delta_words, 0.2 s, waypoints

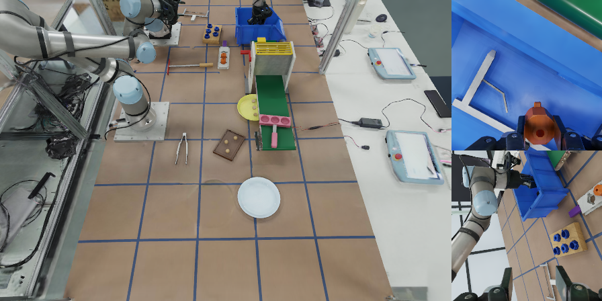R -213 633 1143, 51 44 74, -25 90 -36, 48. L 192 940 1434, 0 100 0, -86 0 -51, 32. Camera 998, 0 87 50, 100 1 0

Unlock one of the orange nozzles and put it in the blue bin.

R right 0 open 1 L open 19
